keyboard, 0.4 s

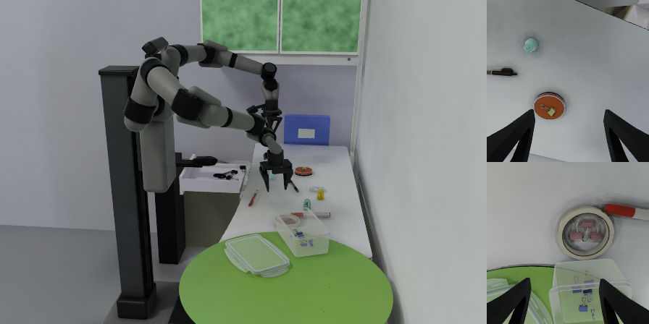R 116 684 1615, 5 100 -2, 98 -5 18, 59. L 123 619 2125, 1 100 0, -24 0 97, 60. Camera 815, 0 34 94, 100 0 0

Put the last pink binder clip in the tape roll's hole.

R> a1 f2
